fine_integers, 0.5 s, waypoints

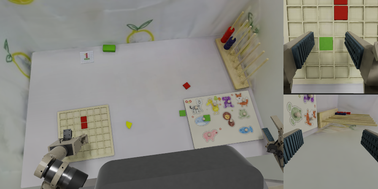R 224 -450 129, 94 0 -35, 35 3 94, 76. L 274 271 47, 35 0 -94, 1 -100 1, 44. Camera 133 30 904, 32 -4 -95, -13 -99 0
22352,-45010,12932,14482,14845,9998,7560,27368,27091,4728,30863,180,5532,4425

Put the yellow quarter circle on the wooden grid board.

22352,-45009,12932,14482,14845,9998,7560,31482,8895,5038,29221,-6387,5711,4500
